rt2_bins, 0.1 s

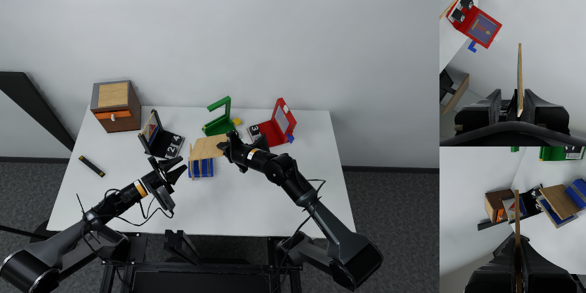R 266 -53 316, 53 66 -54, -43 -34 -84, 5. L 222 77 271, 61 -79 0, 43 34 84, 29. Camera -98 -50 1001, 47 1 -88, 3 -100 1

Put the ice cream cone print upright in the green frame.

0 128 128 128 128 128 128 255 128 128 128 128 128 128 178
